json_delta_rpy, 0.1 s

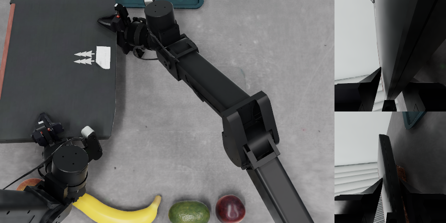R 586 132 80, 45 85 -28, -14 -24 -96, 36. L 330 246 79, 88 40 -24, -22 -9 -97, 35. Camera -3 -4 848, 42 -2 -91, -1 -100 1

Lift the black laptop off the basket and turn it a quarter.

{"right": {"position": {"x": -0.6, "y": 0.1, "z": 3.5}, "rotation": {"roll": 1.7, "pitch": -0.9, "yaw": 0.0}, "grip": 0.13}, "left": {"position": {"x": -0.1, "y": -0.1, "z": 1.7}, "rotation": {"roll": 0.7, "pitch": -1.5, "yaw": 0.0}, "grip": 0.13}}
